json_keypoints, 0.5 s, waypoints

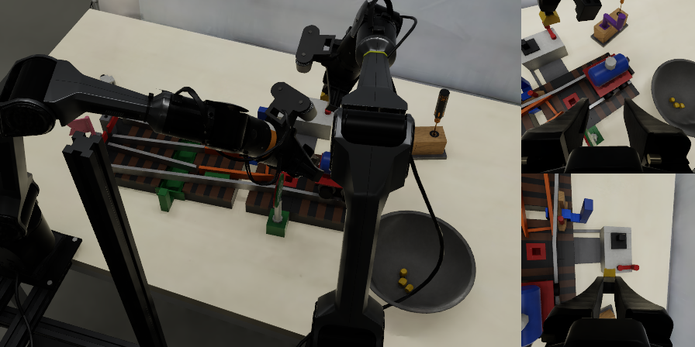R 448 -103 197, 25 35 -90, 95 10 30, 12. L 267 -120 194, 60 -34 -73, -40 -91 10, 40. Camera -360 -317 960, 57 25 -78, 40 -92 0
{"right": {"points": [418.1, -145.5, 305.5, 433.2, -105.0, 192.4, 463.6, -101.8, 202.1]}, "left": {"points": [195.6, -79.1, 280.9, 255.2, -147.2, 196.6, 279.4, -92.6, 190.9]}}

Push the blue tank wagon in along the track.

{"right": {"points": [430.9, -201.1, 365.3, 476.1, -163.2, 260.3, 493.9, -164.3, 269.4]}, "left": {"points": [228.6, -135.5, 267.4, 303.4, -185.3, 182.4, 317.1, -126.7, 181.4]}}
